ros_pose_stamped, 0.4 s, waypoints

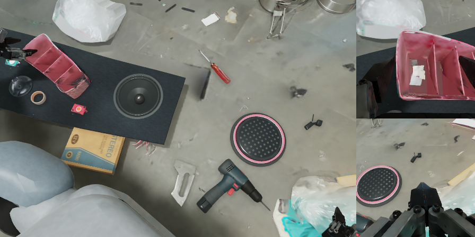R 421 -346 214, 80 19 -57, 23 -97 -1, 0. L 234 775 216, 71 8 -70, 11 -99 -1, 77. Camera 126 5 1039, 26 21 -94, 62 -78 0
right_pose: {position: {x: 0.4210, y: -0.3465, z: 0.2139}, orientation: {x: -0.881, y: -0.100, z: -0.459, w: 0.055}}
right_gripper: {position: 0.0000}
left_pose: {position: {x: 0.2342, y: 0.7755, z: 0.2161}, orientation: {x: -0.920, y: -0.047, z: -0.389, w: 0.026}}
left_gripper: {position: 0.0774}

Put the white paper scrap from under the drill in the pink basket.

right_pose: {position: {x: 0.4210, y: -0.3463, z: 0.2138}, orientation: {x: -0.881, y: -0.099, z: -0.459, w: 0.054}}
left_pose: {position: {x: 0.2268, y: 0.7551, z: 0.2344}, orientation: {x: -0.921, y: -0.047, z: -0.386, w: 0.019}}
left_gripper: {position: 0.1011}
